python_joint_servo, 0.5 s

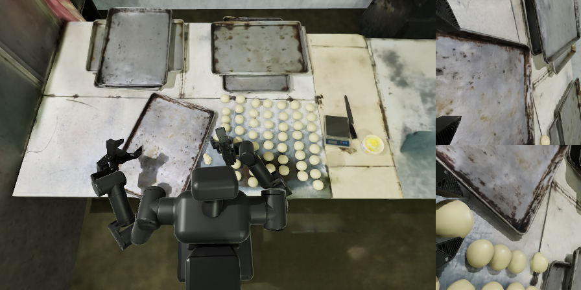R joints -15 -20 29 -127 -83 67 -71, 427 -26 81, 65 22 -72, 32 -95 0, 54. L joints 20 23 44 -132 2 55 -64, 375 440 128, 76 -30 -57, -37 -93 0, 108. Camera -33 -8 1274, 33 -1 -95, 0 -100 1
right.servo_j([-0.266, -0.351, 0.506, -2.223, -1.452, 1.177, -1.241])
right.gripper.move(0.054)
left.servo_j([0.357, 0.395, 0.771, -2.307, 0.028, 0.951, -1.114])
left.gripper.move(0.108)

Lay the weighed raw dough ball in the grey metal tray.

right.servo_j([-0.491, -0.207, 0.812, -2.042, -1.386, 1.206, -1.087])
right.gripper.move(0.052)
